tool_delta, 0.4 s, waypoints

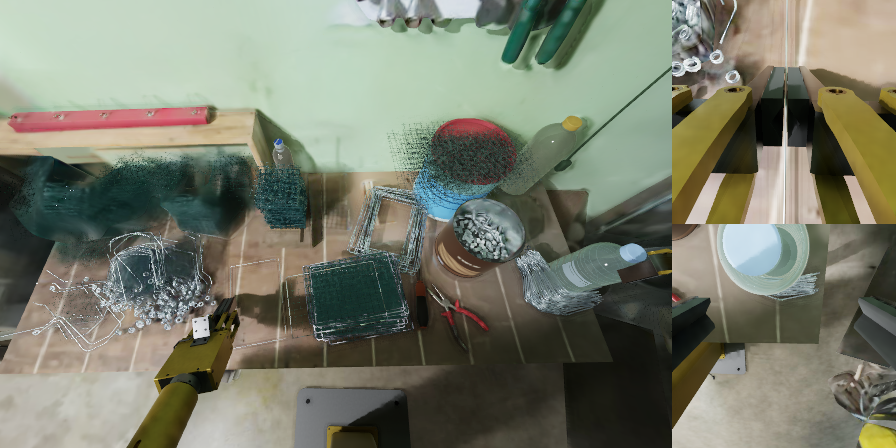R 501 449 111, -1 100 0, 100 1 3, 91. L -255 637 96, -11 77 63, 99 0 17, 2. Camera 663, -2 91 42, 100 2 0

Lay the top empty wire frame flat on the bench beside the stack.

R500500500 L498500502500500499520
